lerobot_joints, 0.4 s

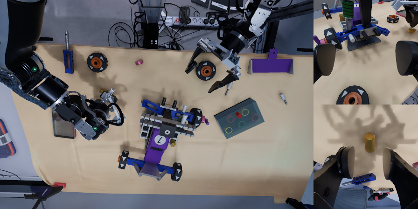R joints 51 32 -70 74 58 14 -86, 323 -197 53, -9 -12 -99, 80 -60 0, 41. L joints 34 -36 2 110 -18 -22 -18, 229 137 145, 79 -61 -3, -61 -79 0, 89. Camera 120 12 679, 34 -2 -94, -2 100 -2
{"right_j1.pos": 51.0, "right_j2.pos": 32.0, "right_j3.pos": -69.7, "right_j4.pos": 74.0, "right_j5.pos": 57.8, "right_j6.pos": 13.8, "right_j7.pos": -86.2, "right_grip.pos": 46, "left_j1.pos": 34.1, "left_j2.pos": -36.3, "left_j3.pos": 2.4, "left_j4.pos": 109.5, "left_j5.pos": -18.4, "left_j6.pos": -21.6, "left_j7.pos": -18.3, "left_grip.pos": 100}

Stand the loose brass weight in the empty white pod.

{"right_j1.pos": 49.7, "right_j2.pos": 31.1, "right_j3.pos": -70.9, "right_j4.pos": 71.7, "right_j5.pos": 55.4, "right_j6.pos": 16.4, "right_j7.pos": -83.1, "right_grip.pos": 35, "left_j1.pos": 34.1, "left_j2.pos": -36.3, "left_j3.pos": 2.4, "left_j4.pos": 109.5, "left_j5.pos": -18.4, "left_j6.pos": -21.6, "left_j7.pos": -18.3, "left_grip.pos": 100}
